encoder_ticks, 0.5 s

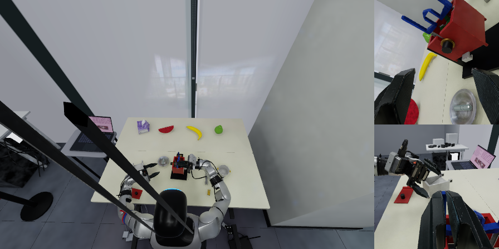R joints -57 -39 33 15 57 8 56, 321 14 205, 9 100 0, 100 -9 1, 5. L joints -33 55 -14 40 -19 -66 -54, 319 155 141, 46 -88 -12, -50 -15 -85, 59. Camera -76 -66 1005, 67 3 -74, 1 -100 -3
1401,1599,2423,2216,2694,2140,2680,5,1672,2679,1889,2498,1833,1295,1435,59

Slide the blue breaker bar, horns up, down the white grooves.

1427,1595,2425,2179,2637,2069,2659,0,1672,2679,1889,2498,1833,1295,1435,60
